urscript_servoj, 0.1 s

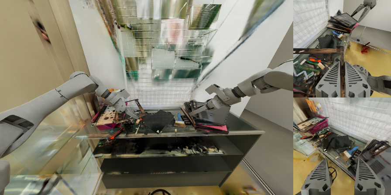R joints -32 -83 8 -114 62 -73 40, 553 -318 231, 50 40 -77, 61 -79 -1, 119. L joints -8 63 40 -114 -39 65 -65, 532 108 205, 15 -63 -77, -94 -33 8, 17. Base. Camera 52 26 572, 91 1 -41, 0 -100 -2
servoj([-0.5608, -1.4550, 0.1370, -1.9842, 1.0765, -1.2714, 0.7001]) # right
rq_move(2) # right
servoj([-0.1360, 1.1016, 0.7007, -1.9898, -0.6753, 1.1304, -1.1312]) # left
rq_move(219) # left
set_base([0.000, 0.000, 0.0000])

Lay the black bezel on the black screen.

servoj([-0.2145, 0.9881, 0.8780, -1.9202, -0.6984, 1.0545, -1.0529]) # left
rq_move(255) # left
set_base([0.000, 0.000, -0.0001])
